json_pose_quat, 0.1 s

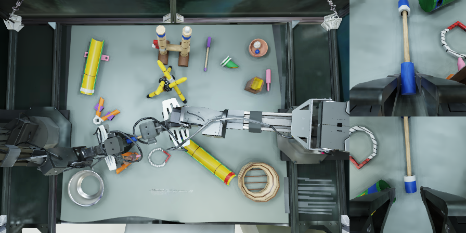R 31 7 53, -7 22 -97, 96 29 -1, 37. L -18 151 12, 22 -71 -67, -95 -30 0, 17. Camera 3 -2 854, 7 0 -100, 0 -100 0
{"right": {"position": [0.031, 0.007, 0.053], "rotation": [0.096, -0.593, -0.797, -0.066], "gripper": 0.037}, "left": {"position": [-0.018, 0.151, 0.012], "rotation": [0.243, 0.737, -0.538, 0.329], "gripper": 0.017}}

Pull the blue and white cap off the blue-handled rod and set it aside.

{"right": {"position": [0.028, 0.013, 0.056], "rotation": [0.099, -0.588, -0.800, -0.074], "gripper": 0.038}, "left": {"rotation": [0.243, 0.736, -0.538, 0.330], "gripper": 0.000}}
